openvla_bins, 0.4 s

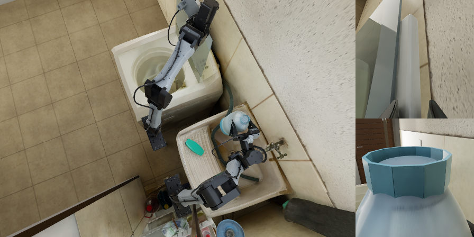R 304 11 873, -20 -97 15, 98 -20 7, 76. L 92 -482 779, 1 -84 55, 67 -40 -62, 24. Camera 1233, 0 -20 -98

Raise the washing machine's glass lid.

128 128 128 128 128 128 104 137 123 124 136 153 126 63
